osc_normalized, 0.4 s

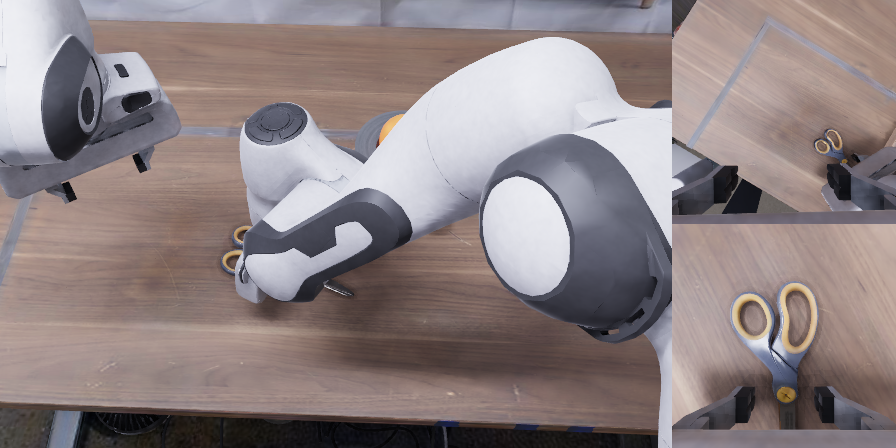R 511 87 29, 0 0 -100, 89 -46 0, 51. L 499 294 222, 0 0 -100, 52 -85 0, 77. Camera 7 6 872, 56 2 -83, 3 -100 0

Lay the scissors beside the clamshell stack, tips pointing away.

[0.004, 0.003, -0.074, 0.000, 0.000, 0.000, -0.33, 0.000, 0.000, 0.000, 0.000, 0.000, 0.000, -1.00]
